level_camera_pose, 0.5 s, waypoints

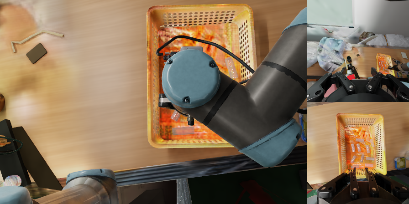R -15 703 95, -1 100 1, 100 1 -4, 34. L -505 199 -36, -3 88 47, 99 -4 14, 88. Camera 906, -15 98 15, 99 15 0
R496676274499600501600501496034 L374550241497588547599496514088

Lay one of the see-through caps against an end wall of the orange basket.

R485714274487599507587515454034
